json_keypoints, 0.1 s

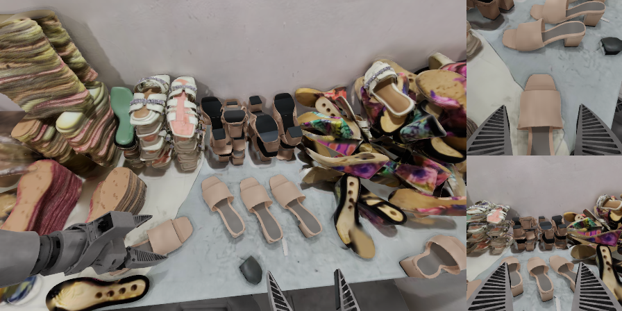R 338 -255 255, 93 0 -36, -1 -100 -2, 119. L 441 96 84, 23 -39 -89, -86 -52 1, 119. Camera 349 -117 644, 56 -3 -83, -3 -100 2
{"right": {"points": [226.5, -255.2, 298.8, 338.7, -185.7, 256.5, 337.9, -324.4, 254.2]}, "left": {"points": [413.8, 142.6, 191.2, 381.3, 59.8, 84.7, 500.5, 131.8, 83.4]}}

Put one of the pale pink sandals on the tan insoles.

{"left": {"points": [417.2, 144.6, 193.0, 385.8, 62.2, 85.9, 504.8, 134.5, 85.9]}}
